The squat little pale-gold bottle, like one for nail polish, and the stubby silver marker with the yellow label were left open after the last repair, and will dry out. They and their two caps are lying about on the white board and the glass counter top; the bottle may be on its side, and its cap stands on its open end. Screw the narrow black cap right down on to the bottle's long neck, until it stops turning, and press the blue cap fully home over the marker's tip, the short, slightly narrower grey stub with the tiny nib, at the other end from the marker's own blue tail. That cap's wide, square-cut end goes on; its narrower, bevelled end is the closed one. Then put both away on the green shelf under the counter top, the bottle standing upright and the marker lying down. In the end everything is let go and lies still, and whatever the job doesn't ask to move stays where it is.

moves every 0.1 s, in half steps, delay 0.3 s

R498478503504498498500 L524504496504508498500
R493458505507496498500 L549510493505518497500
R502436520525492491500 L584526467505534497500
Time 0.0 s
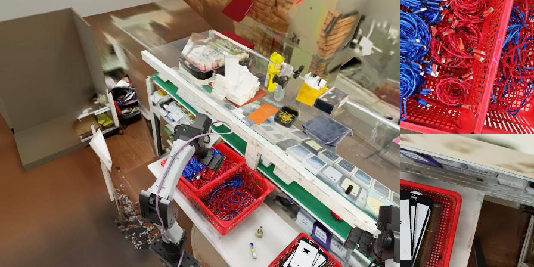C542 R627704345527590535581498442095 L504702435525589537583500444094

R511428531538490487500 L610534444507546495500
R515438532545488482460 L616540420507554495460
R521438532548488477460 L612538412508554493460
R526438525549488473469 L600536405508552493468
R527432527551488471489 L592538399506550492489
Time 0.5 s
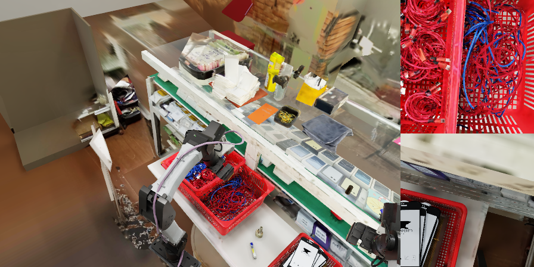C542 R628697348529585544583501444085 L518709428532590530569499428085

R527430524550488468494 L579540389506550492494
R524428521549488467500 L567542382505550491500
R522432514545490469500 L550538387503546492500
R518434509541492471500 L537534394503542492500
R513442505531494476500 L524526420502532494500
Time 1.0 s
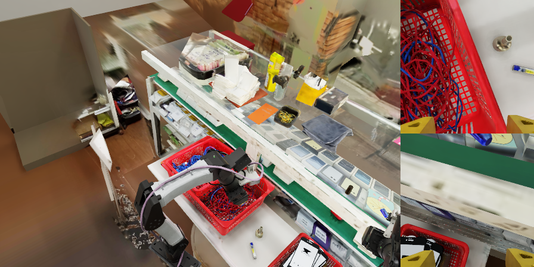C542 R632690350536567565586503449044 L537721404541590513534499406044

R509450505526496480500 L514520437502524494500
R506460505518496486500 L507506468502512494500
R506472505513498490500 L505496487502504494500
R506476505511498493500 L504490498502500494500
R505480504509500495500 L503490500502498494500
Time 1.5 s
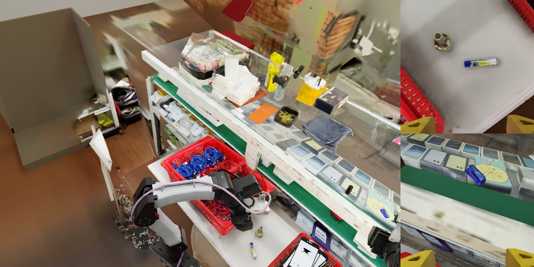C542 R634684350541550576588500453044 L542729385543590501507498400044

R505482504509500495500 L503492500
R504482501509500495500 L500492500
R504484501507500495500 L500494500
R503486500505500497500
R500492500
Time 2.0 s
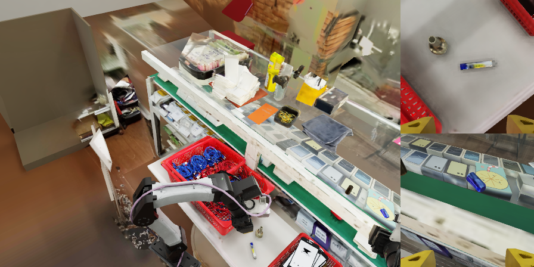C542 R634682351541547578588500453044 L543729384544590501506498400044

R500494500
hold
hold
hold
R488508516494480498500 L505516497511534511500
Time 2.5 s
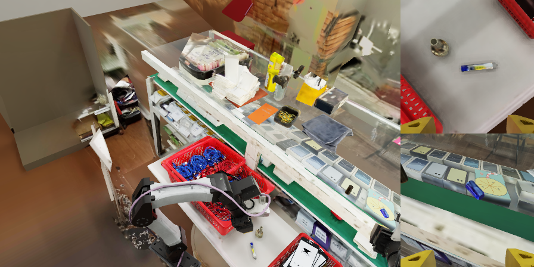C542 R635681351542544579588499453044 L543729384546589502506499400044

R477516530487458497500 L511530493523568523500
R493520545483446499500 L537554491529604531500
R508522552482438501500 L560566488531626532500
R520520549486440505500 L558586484528638532500
R517518544491440508500 L545602482525644533500
R508512535501438508500 L530604485522652530500
R506506528508438509500 L527596491518656529500
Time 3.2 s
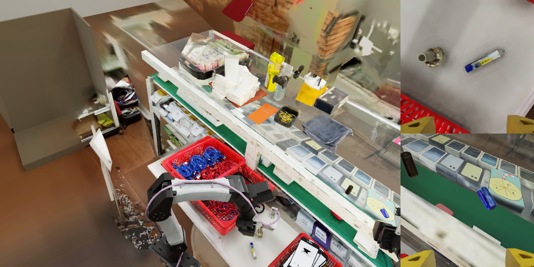C542 R639682357526549583596496472044 L549739384529596497461509408044

R527508521511452506500 L520576513514632518500
R546506519516466502500 L512562530507608511500
R527522524509476505500 L493552528502570507500
R503536532505482507500 L485552519498544509500
R484526530503486505500 L481542508497524510500
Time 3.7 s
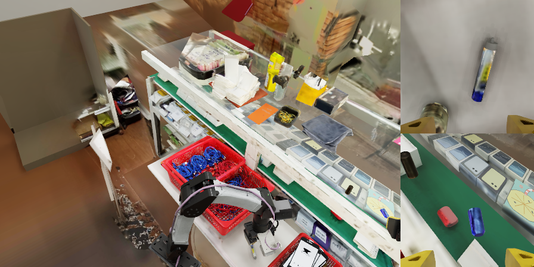C542 R650685363501548588600499499044 L556760382505600493404503471044

R482522519502488507500 L482530501497514510500
R485514513499492507500 L484518500495508509500
R485510509499492507500 L484512500497504508500
R485514509498494509500 L482512501495502509500
R485514509498494509500 L482510501497502510500
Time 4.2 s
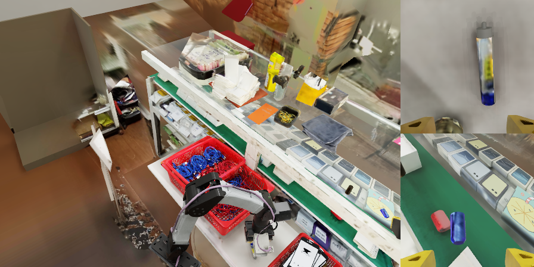C542 R654688366497545589600498505044 L556766385503600494400503494044

R488514509497494508500 L484508500495500509500
R493514505498496506500 L484508498495500509500
R496512502 L487504497497500508500
R497506498 L492500497
L497498495
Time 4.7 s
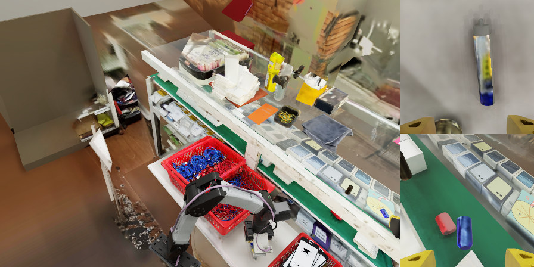C542 R652688367494544590600499507044 L556767385502600494400502495044

hold
L504498498
L506498499
L506498499
L504498501
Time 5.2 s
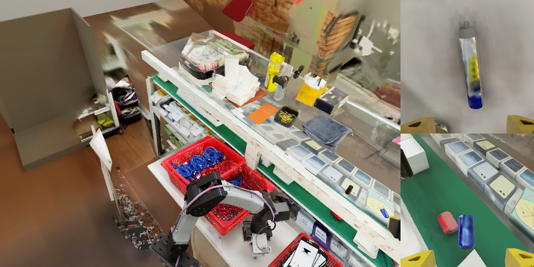C542 R652689367492544589600501508044 L554768385499600493400498495044

L504496501
L504496501
L504496501
L504498501
hold
hold
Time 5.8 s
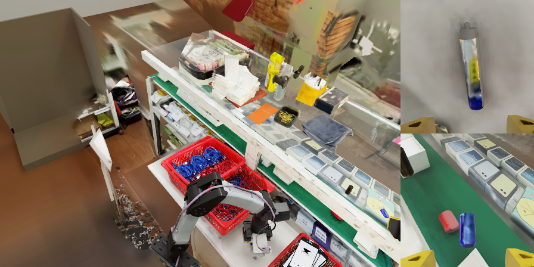C542 R652690367492545589600502508044 L554768385499600492400498495044

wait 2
R498508516 L497512498500494500500
R494518531500498500500 L495522493500490500500
R495528542500496500500 L493534492500486500500
R500534546 L491546493500486500500
R511536541500502497490 L493546492500488500491
R513536535500502497490 L498544493500490500491
R515526527501504496495 L501536493501494498495
R516522522501504496500 L501532493
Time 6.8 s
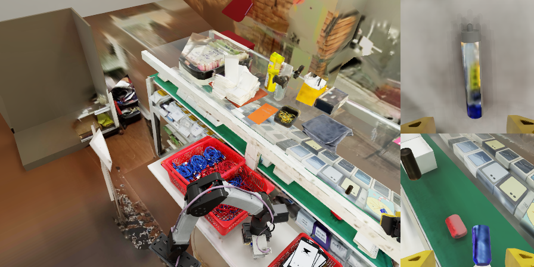C542 R649693372488545589599503512041 L553771385499600493401499489042

R515518517501504496500 L498526493
R515516514 L497524495
R513514513 L494520495
R513514510 L494516495
R513512510 L492514494
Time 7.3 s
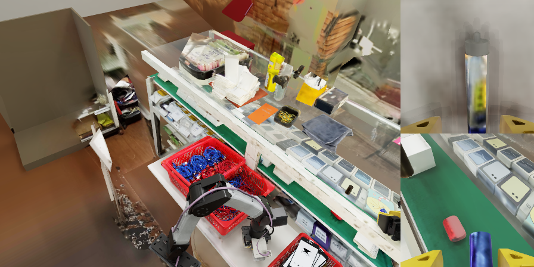C542 R649696375487544589599502513034 L554776384501600493401500486036

R511512509 L492514494
R511512509 L491514495
R509512507 L492512497
R506508505 L496506499
R503504502
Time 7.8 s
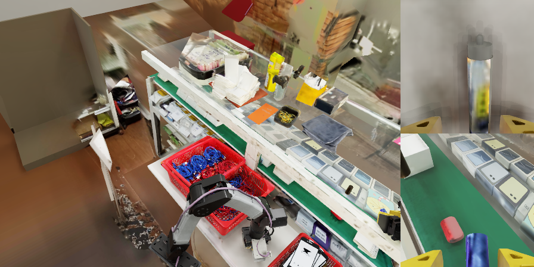C542 R649697376488544589599501512034 L554777384501600493401500486036

hold
hold
hold
hold
R498498499499500502466 L500500500500500500464
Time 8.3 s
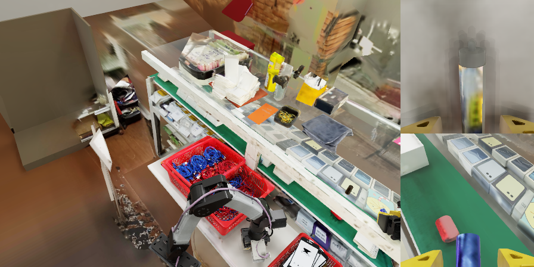C542 R650698377490545589599501511034 L553778384500600493401499486036

R498498499499500502466 L500500500500500500464
R498498499500500500486 L497500500500500500484
R498498499500500500486 L497500500499500502484
R498498499500500500486 L497500500499500502484
R498490496 L497490500
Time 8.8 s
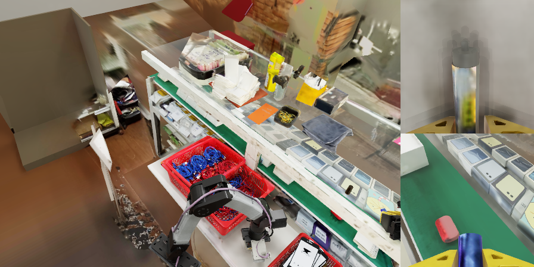C542 R650698377490545589599501511015 L553778384501600493401500486016

R499480494 L497478500
R486474479494496508490 L482454504503494510490
R474466465488492516490 L469432507505490517490
R449448458491484518490 L505390517522476494490
R428436456495478516490 L539360525538466474490
R398464455494470521490 L552362521550458455490
R372492456493464525490 L553380516556452448490
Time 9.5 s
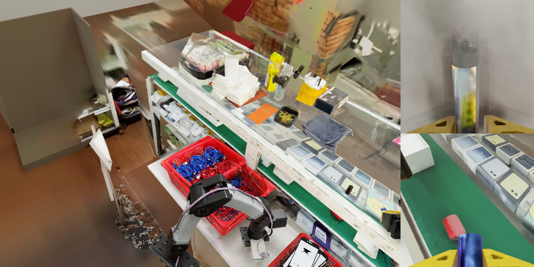C542 R648694375487547587599504512015 L551775384495600494402494483016

R352518452487460526490 L529408512555450446490
R340528448486458525490 L514422511554450444490
R342528445486454517490 L495416509552450439490
R348530444487454513490 L491400508553450429490
R354538447487448510490 L496372505547446415490
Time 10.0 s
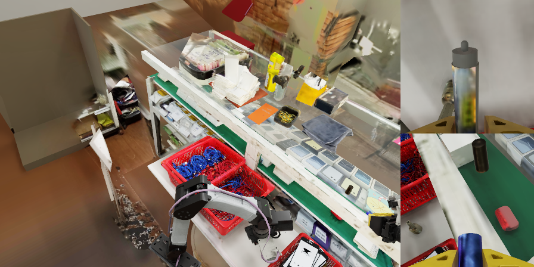C542 R630692369467550580594518528015 L557756382516596522409523467016

R359548450486446512490 L499356507540442404490
R366554451481444511490 L504342501527442391490
R370558449477446513490 L502336494518444382490
R380548459479454511490 L501356486509456395490
R393544472480462510490 L500374480502466407490
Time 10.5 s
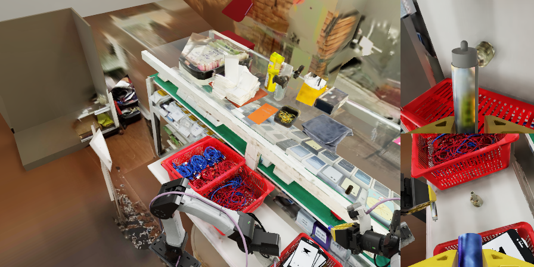C542 R601701361441556559580529553015 L553740378540575553434564460016

R416532485484474508490 L511404486500476432490
R435522495489484507490 L521422489499482449490
R467512500493494505490 L521434499500486462490
R486506502 L520444500498490470490
L513454503499492476490
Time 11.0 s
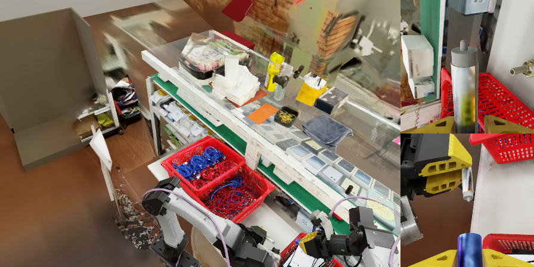C542 R578710356425558532560539570015 L553723371559548564476587457016

L512456504499494479490
L512456504499494479490
R500504497 L510458503500494480490
R500504497 L509462502499494482490
L505474504500496487490
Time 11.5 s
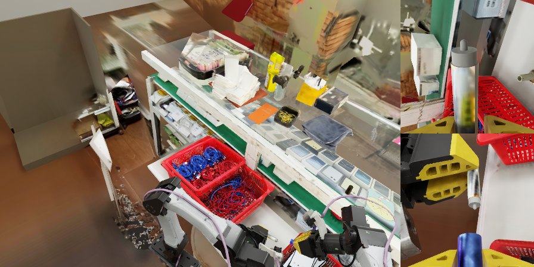C542 R575711356424558530559540570015 L554721371560545566483588456016

L502486501501498493490
L499494502
hold
hold
hold
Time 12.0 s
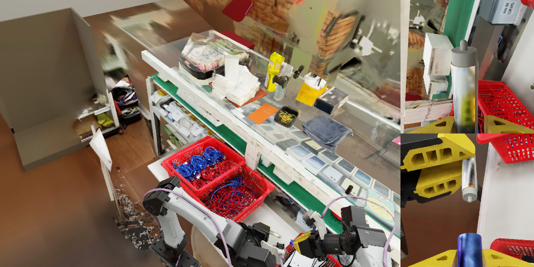C542 R575711356424558529559541570015 L556716371562539568491589456016

hold
hold
hold
hold
hold
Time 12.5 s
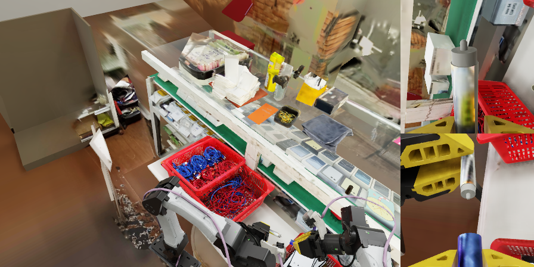C542 R575711356424558529559541570015 L556716371562539568492589456016

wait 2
L504502495
L507502491
L513502487500498503490
L515502487
L517504485501496506490
L513508487502496507490
L509506492503496505490
L504508498
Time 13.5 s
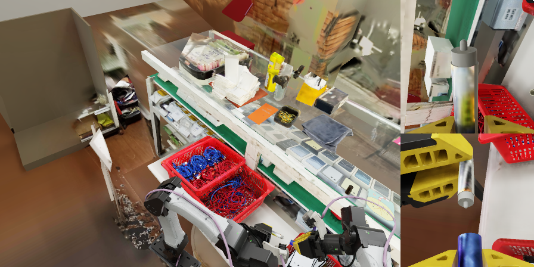C542 R574711356424558529558542570015 L558715369563539567493589455016

L501506498
L502504501
L502504501
L502504501
L502504501
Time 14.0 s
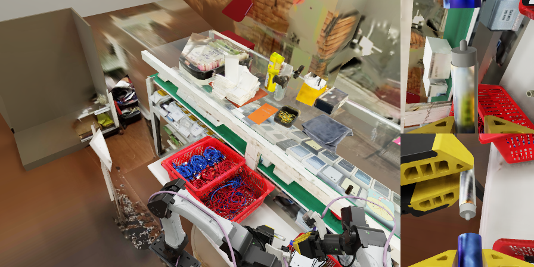C542 R574711356424558529558542570015 L559715368562540568492589455016

hold
hold
hold
hold
L501498496
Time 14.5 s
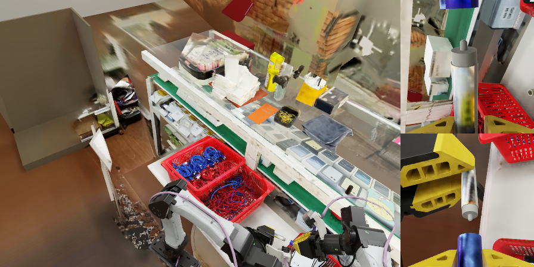C542 R574711356424558529558542570015 L559715368561540569492589456016

L503494492499498502490
L506494492
L506498492
L505500494
L507498495
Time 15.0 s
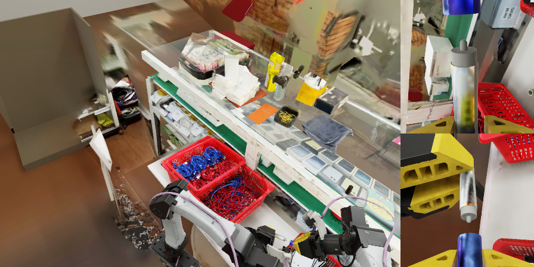C542 R574711356423558529558542570015 L559715367560540569491589456016

L504500495
L502500497
hold
hold
hold
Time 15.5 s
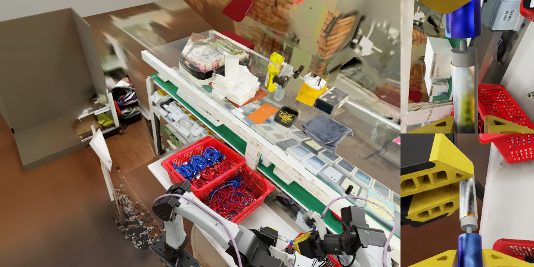C542 R574711356423558529558542570015 L561714366560540570492589456016

hold
L504498495
L509498492
L516496490
L517496488
R493494505504496501490 L527492475492504491490
R485492509509494505490 L539486460484506482490
R480488515502494514490 L547480450478508473490
R475486519492494524490 L557474440472510468490
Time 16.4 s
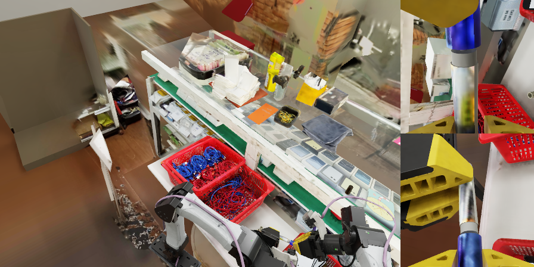C542 R574711356424558529558542569015 L562714366559540570490590457016

R478488518477498530490 L550476445472510468490
R481486518469502537490 L550474443470510467490
R479484517468504538490 L550472443470510467490
R480486515469504537490 L550472443470510467490
R479484517495498519490 L550472443472510468490
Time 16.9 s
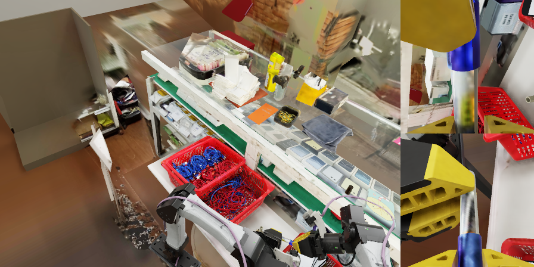C542 R574711356420555524556552565015 L563714365559540570491589456016

R479482517522492504490 L550472443473510466490
R483484515541490489490 L543476452477510472490
R487486513552488479490 L535480462480508477490
R494490508548488474490 L523488474488506486490
R501494506540492475490 L510494490495502493490
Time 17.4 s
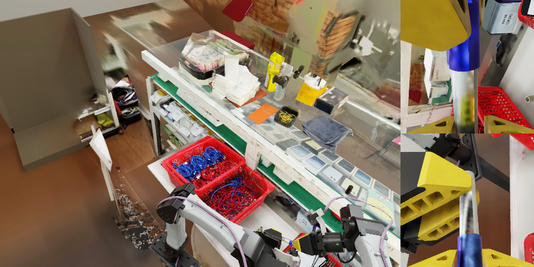C542 R574712356416551520552565555015 L563714365559541570491589456016

R507498501525496481490 L496498505503500502490
R514504495512500484490 L482504519510498513490
R514504495506502489490 L484504518510500513490
R509504495503502490490 L485504516509500512490
R508504493502502491490 L486504515508500509490
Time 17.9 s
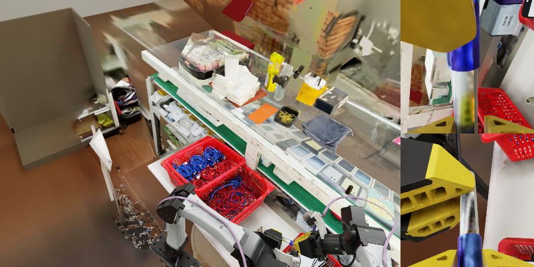C542 R574711355422557527557546568015 L564714364559540570492589456016

R509504495502502491490 L486504515508500509490
R509504495502502491490 L486504515508500509490
R509504495502502491490 L486504515508498509490
R509504495501502493490 L486504515508500509490
R507504495499502494490 L486504515507500511490
R507502495 L486504512507500511490
R507502495 L486504512507500511490
R505502497 L487504510507500511490
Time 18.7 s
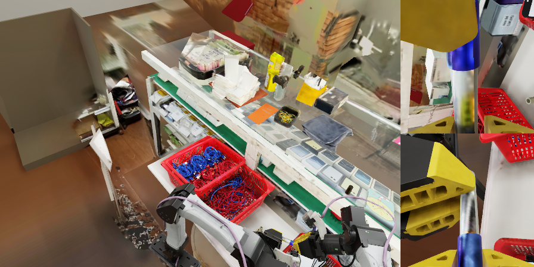C542 R574711355423558528558543569015 L564714364559540570492589456016

R505502497 L487504510505500509490
R505502497 L487504510505500509490
R505502497 L487504510505500509490
R505502497 L487504510505500509490
R505502497 L487504510505500509490
R505502497 L487504510505500509490
R505502497 L487506510505500509490
R505502497 L487506510505500509490
R505502497 L487506510505500509516
R505502497 L487504510505500509516
R505502497 L487504510505500509514
R493494499 L507494498495498493500
R489490501503496510490 L519490489490498484500
R488490503503496510490 L520490488489498481500
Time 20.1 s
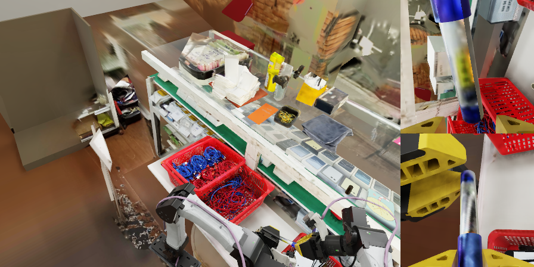C542 R576713355427562529562540567015 L560716367556541572482591463031

R488490503503496510490 L513484480489498481500
R489492501504496508490 L504480472490498484500
R490494503502496507490 L486472456491498488500
R495496503 L468470440495500493500
R517520534506508482490 L464486446495498496500
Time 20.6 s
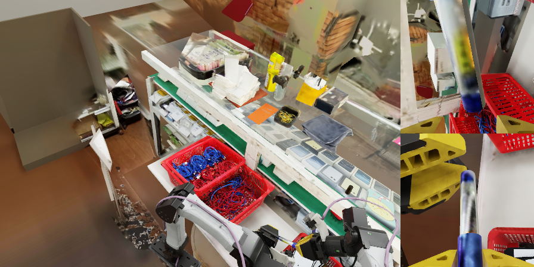C542 R576712354427562529561541567015 L560715367555541573483591462031

R539544564512520461490 L463502463493492499500
R544544570524530447490 L475510480477490490500
R540536562532536439490 L486512479463492479500
R546514564542546439490 L490512487449494471500
R560488575551556441490 L487512497443494466500
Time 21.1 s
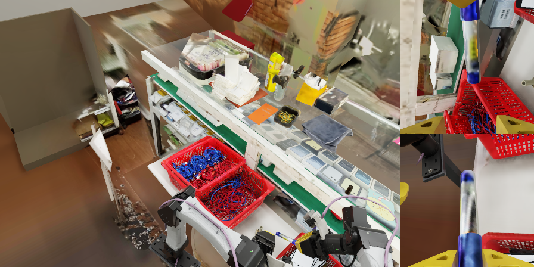C542 R578714358431564533565535568015 L555709358559541570490589456031

R578490604551570448490 L489508504442496464500
R591502624546580455490 L499508502443496463500
R593514631541590464490 L507512498446496465500
R596514631541596471490 L511512493447498466500
R592510620546600480490 L511512489449500468500
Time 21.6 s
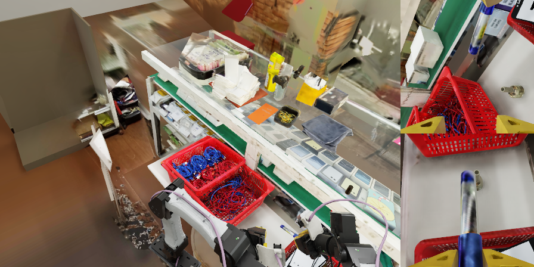C542 R583720367463572559584498555015 L551708360563546562509576435031

R587504609552604485490 L511508489449502468500
R579492590560604491490 L512504484449504468500
R575480579568604495490 L515504481451504469500
R570466560575604498490 L517504478452506470500
R567456545582604499490 L518504476455508470500
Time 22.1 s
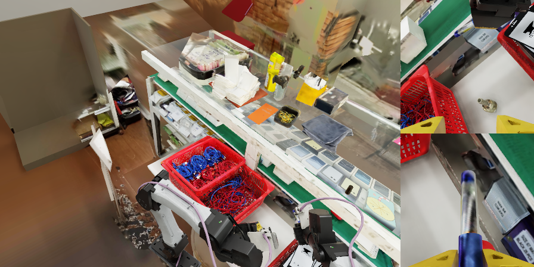C542 R593731385507565576597477510015 L549708364571547552525552418031

R554454525584600500490 L520502475458508470500
R547456509586596501490 L521498473458510470500
R537468498578584500490 L520494475461510469500
R530480491570574501490 L518494476462510470500
R536490490553558501490 L513496480465510473500
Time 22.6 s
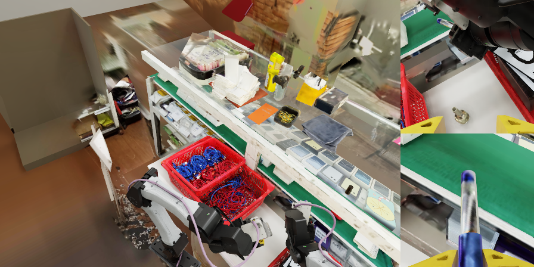C542 R599735396549539578587478456015 L548709365579545541532528409031

R539496492538544500490 L509496482470510477500
R535486492530534501490 L512496481478508483500
R525480491524526501490 L514496478483508489500
R520476490520522500490 L517498478488508493500
R519476489517520501490 L514502478491508495500
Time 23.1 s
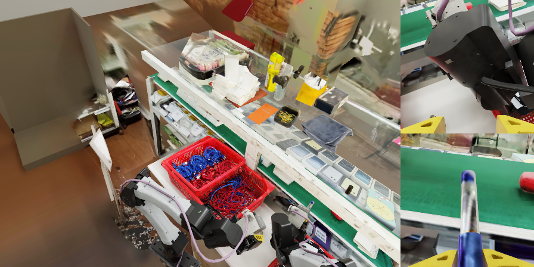C542 R600739398570519569571490431015 L548709366586539534533508406031

R517480491516518500490 L513502480492508497500
R517482491513518500490 L513502480492508497500
R515484491513516500490 L511504483494506498500
R511488493508512499490 L510504487497504498500
R508490496506508499490 L505502494
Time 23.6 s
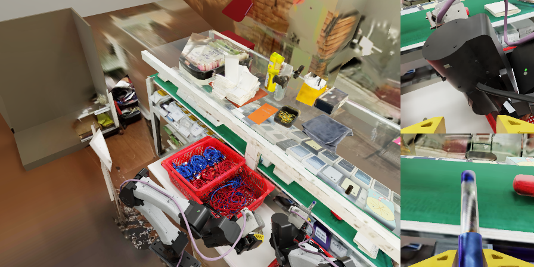C542 R601738397572516567569494428015 L548708365587538531532503405031

R504494498 L502500497
hold
hold
hold
hold
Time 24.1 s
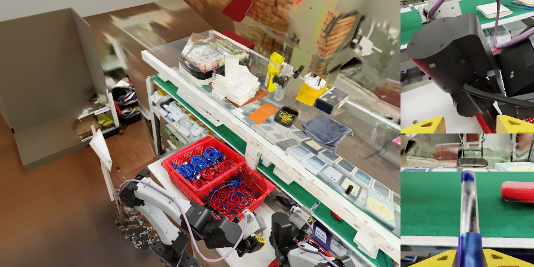C542 R603736396576513563564498423015 L550709363588538528531500405031

R511510511
R526518523
R541522535
R547520544
R543510546500494500490
R534502547500492500490
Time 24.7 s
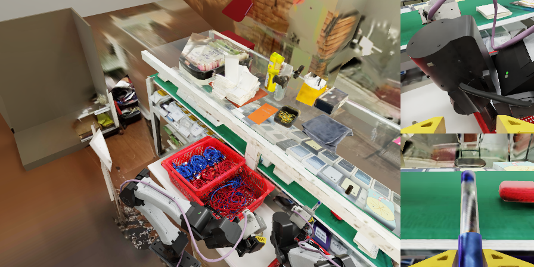C542 R606737398578513562562498422015 L550709363588537528531500405032

R526498541500490500490
R522500537500490500490
R515502530498492499490
R510502526498492499490
R505502519498492499490
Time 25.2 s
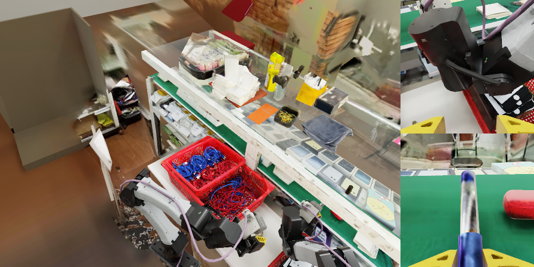C542 R616740405579513560561498421015 L550709363588537528531500405032

R503502515498492499490
R501500511498494499490
R500500510498494499490
R498500509
R497502508
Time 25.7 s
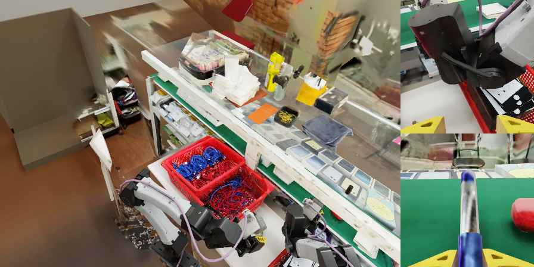C542 R618741408578513561562498422015 L550709363588537528530500405032

R498500506
R498500506
R498500506
R499500504
hold
hold
